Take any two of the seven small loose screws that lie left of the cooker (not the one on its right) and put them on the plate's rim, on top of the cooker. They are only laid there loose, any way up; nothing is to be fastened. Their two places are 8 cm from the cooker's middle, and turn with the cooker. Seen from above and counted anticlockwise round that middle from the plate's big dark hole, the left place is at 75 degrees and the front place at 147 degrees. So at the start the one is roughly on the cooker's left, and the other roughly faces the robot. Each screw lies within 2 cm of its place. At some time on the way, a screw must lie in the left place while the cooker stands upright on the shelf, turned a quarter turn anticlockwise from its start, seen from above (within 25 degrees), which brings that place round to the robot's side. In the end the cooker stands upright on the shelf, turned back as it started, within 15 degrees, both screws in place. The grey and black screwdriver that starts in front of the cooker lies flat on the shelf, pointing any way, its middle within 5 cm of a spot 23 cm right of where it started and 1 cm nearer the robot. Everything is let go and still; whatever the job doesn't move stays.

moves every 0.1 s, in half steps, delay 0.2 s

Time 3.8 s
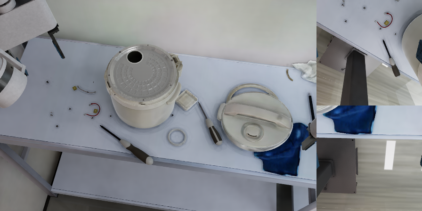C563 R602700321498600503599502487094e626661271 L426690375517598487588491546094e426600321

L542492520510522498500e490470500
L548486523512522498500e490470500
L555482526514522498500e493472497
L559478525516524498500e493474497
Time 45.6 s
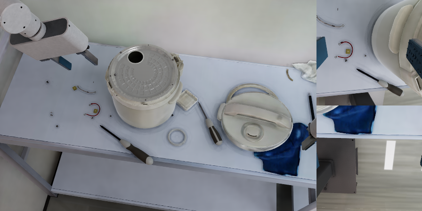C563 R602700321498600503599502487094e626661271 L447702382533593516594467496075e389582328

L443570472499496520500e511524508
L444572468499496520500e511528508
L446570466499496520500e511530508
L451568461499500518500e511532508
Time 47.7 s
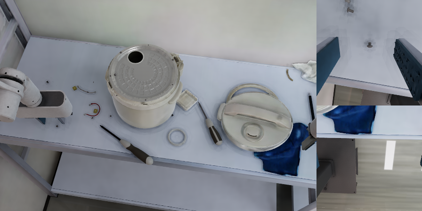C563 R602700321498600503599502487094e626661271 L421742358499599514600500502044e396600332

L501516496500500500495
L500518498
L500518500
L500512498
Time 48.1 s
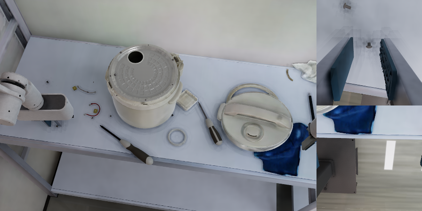C563 R602700321498600503599502487094e626661271 L421745358499599514600500502024e397603333

L500508500
L500508500
L500506498
L500504500
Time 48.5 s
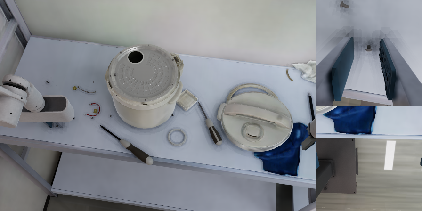C563 R602700321498600503599502487094e626661271 L421748358499599514600500502024e397605333

Le490506502
Le490504502
L500500500500500500476
L500500500500500500476
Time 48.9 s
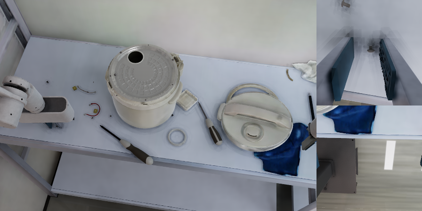C563 R602700321498600503599502487094e626661271 L420749358498599514600501503024e396606333

L500500500500500500487
L500500500500500500495
L500500500500500500495
L500500500500500500495
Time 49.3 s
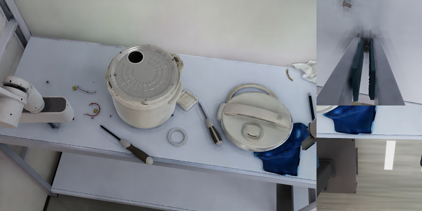C563 R602700321498600503599502487094e626661271 L420749358499599514600501503005e396606333

L500496500
L500490500
L500482500
L500474502
L500484502
L500484500
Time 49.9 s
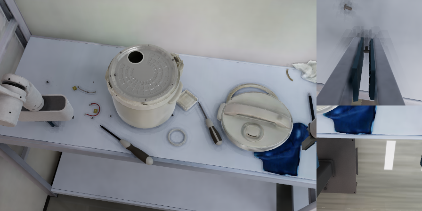C563 R602700321498600503599502487094e626661271 L420746358499599514600501502005e396604333

L500476500
L500476502
L500488500
hold
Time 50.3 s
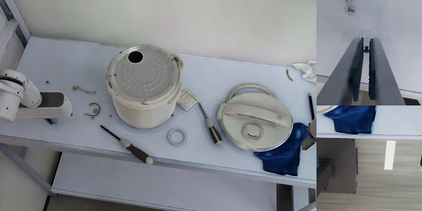C563 R602700321498600503599502487094e626661271 L420742358499599514600501502005e395600332

hold
hold
L507498503500502500495e498500500
L530488508502510500495e496500501
L556472511504520499495e496498501
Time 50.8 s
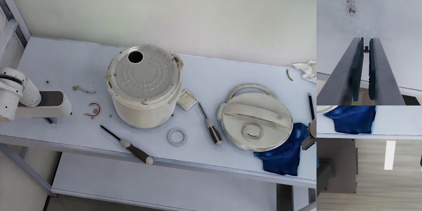C563 R602700321498600503599502487094e626661271 L420741358499599514600501502005e395599332

L579454516504528497495e496496501
L593440514502532498495e496496501
L600426507502534500495e498496502
L603414498502538498495e500494500
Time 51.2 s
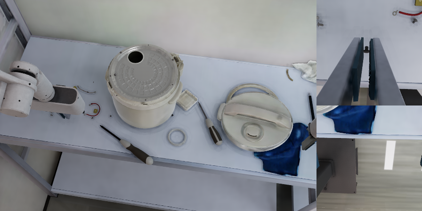C563 R602700321498600503599502487094e626661271 L434733360502599516599500484005e394599333

L598406491500540498495e500492500
L586402482500540498495e500492500
L573406476499536496495e500492500
L557418477498532498495e500492500
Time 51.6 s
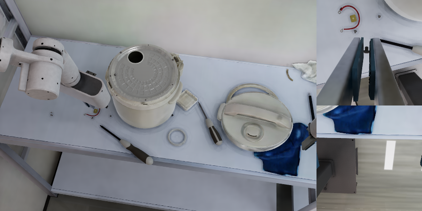C563 R602700321498600503599502487094e626661271 L456715359508599514589499454005e394598333

L541436479498526498495e502494500
L522462486498514498495e500496500
L508486497e500498500
hold
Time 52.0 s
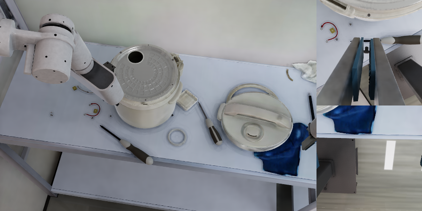C563 R602700321498600503599502487094e626661271 L468698355513599511577497436005e394596333

hold
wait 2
L509498503502504500495e508500499
L532494513502514502495e530506497
L558490521503526504495e558514495
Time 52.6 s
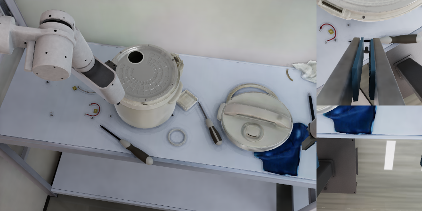C563 R602700321498600503599502487094e626661271 L469697355514599510575497434005e397597332

L572490519503532504495e569518491
L575490513502532502495e571520489
L563492502502526500495e559518489
L540496498500518500495e537512490
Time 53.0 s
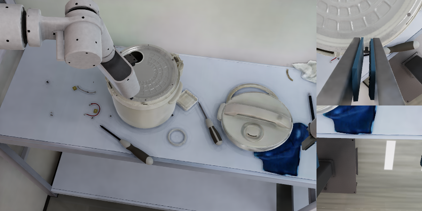C563 R602700321498600503599502487094e626661271 L480695360513599510561500420005e406599331

L516500500500506500495e515506496
hold
hold
hold
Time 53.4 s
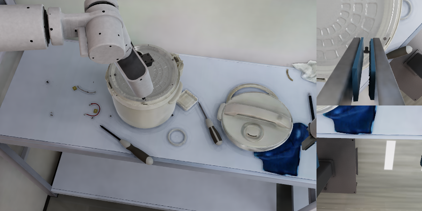C563 R602700321498600503599502487094e626661271 L488694360515598509552500415005e414601330

hold
L500512500
L500522500
L498516498
L500514500e515476492
L500518500e521470489
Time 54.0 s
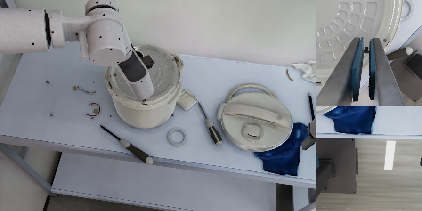C563 R602700321498600503599502487094e626661271 L488696359515598509552500415005e414602329

L500510500
L502506500
L500508500
L500506500e513486492
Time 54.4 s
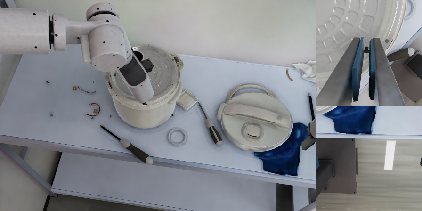C563 R602700321498600503599502487094e626661271 L488699359515598509552500415005e416599328

L500504500e515482492
hold
hold
L500500500500500500514
